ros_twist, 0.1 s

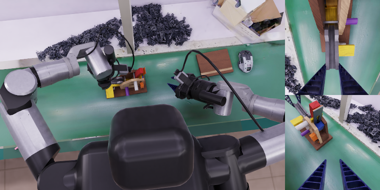R 337 -173 136, 49 60 -63, 78 -63 0, 33. L 376 129 125, 0 -1 -100, -100 -5 0, 30. Camera 82 -11 1159, 20 -2 -98, -11 -99 0

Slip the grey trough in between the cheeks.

right_twist: {linear: {x: 0.000, y: 0.000, z: 0.000}, angular: {x: 0.00, y: 0.00, z: 0.00}}
right_gripper: {position: 0.033}
left_twist: {linear: {x: -0.002, y: -0.003, z: -0.009}, angular: {x: 0.00, y: 0.00, z: 0.00}}
left_gripper: {position: 0.000}
